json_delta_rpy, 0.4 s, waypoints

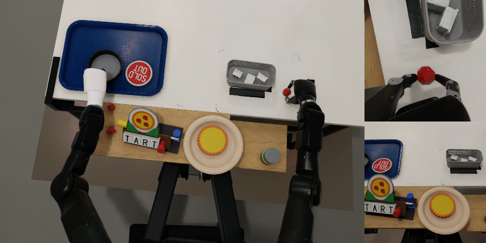R 638 -307 51, 12 23 -97, 98 -15 9, 27, tips 0 99 183, 1 141 180, -8 100 123, -30 101 120, -51 110 120. L 624 411 54, 43 12 -89, 90 -7 43, 26, tips 12 110 183, 12 151 185, 14 106 127, 37 110 123, 59 116 121. Camera 226 54 1233, 22 2 -98, 9 -100 0

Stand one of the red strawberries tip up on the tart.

{"right": {"position": {"x": -78.5, "y": 101.4, "z": 9.3}, "rotation": {"roll": 0.2, "pitch": -0.4, "yaw": 25.9}, "grip": 0.35, "ring": {"ring_x": 0.0, "ring_y": 0.0, "ring_z": -0.1}}, "left": {"position": {"x": -58.0, "y": -26.9, "z": 18.7}, "rotation": {"roll": -23.2, "pitch": 10.1, "yaw": 7.7}, "grip": 0.63, "thumb": {"thumb_x": 0.3, "thumb_y": -4.7, "thumb_z": 1.5}, "index": {"index_x": 0.2, "index_y": 6.8, "index_z": 0.5}, "ring": {"ring_x": 0.0, "ring_y": 0.0, "ring_z": -0.1}}}
